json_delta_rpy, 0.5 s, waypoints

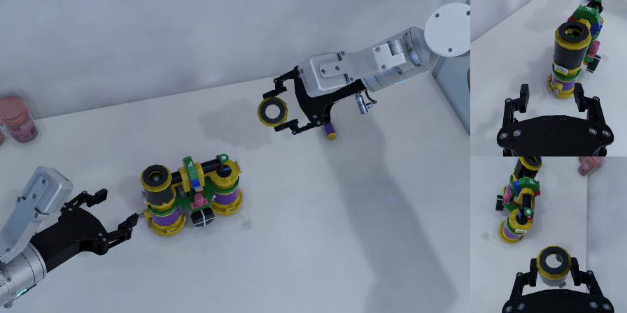R 625 -164 183, 22 73 -65, 87 16 48, 44. L 550 104 110, 57 -70 -43, -77 -63 0, 58. Camera 205 -3 744, 53 -12 -84, -21 -98 0

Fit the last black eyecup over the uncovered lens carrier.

{"right": {"position": {"x": -15.2, "y": 29.7, "z": 29.8}, "rotation": {"roll": 12.5, "pitch": 14.2, "yaw": -7.9}, "grip": 0.00}, "left": {"position": {"x": 0.1, "y": 0.0, "z": 0.3}, "rotation": {"roll": 0.0, "pitch": 0.1, "yaw": 0.0}, "grip": 0.83}}
